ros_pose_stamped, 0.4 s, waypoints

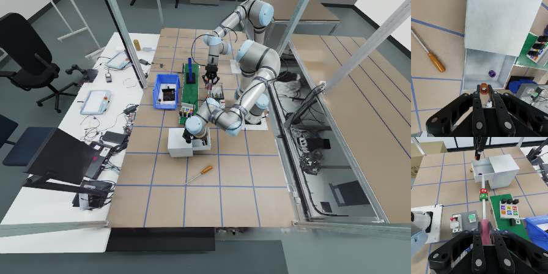R 397 284 265, 7 50 -87, 99 -14 0, 21. L 428 684 203, -21 -30 -93, 24 -94 24, 24. Camera 461 1142 1032, -4 -49 -87, -100 0 5
right_pose: {position: {x: 0.3966, y: 0.2838, z: 0.2651}, orientation: {x: -0.729, y: -0.634, z: -0.197, w: 0.169}}
right_gripper: {position: 0.0205}
left_pose: {position: {x: 0.4278, y: 0.6836, z: 0.2032}, orientation: {x: 0.977, y: 0.105, z: -0.123, w: 0.138}}
left_gripper: {position: 0.0239}

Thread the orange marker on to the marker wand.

right_pose: {position: {x: 0.3967, y: 0.2838, z: 0.2649}, orientation: {x: -0.729, y: -0.634, z: -0.197, w: 0.169}}
right_gripper: {position: 0.0003}
left_pose: {position: {x: 0.4282, y: 0.6836, z: 0.2014}, orientation: {x: 0.908, y: 0.231, z: -0.251, w: 0.243}}
left_gripper: {position: 0.0000}
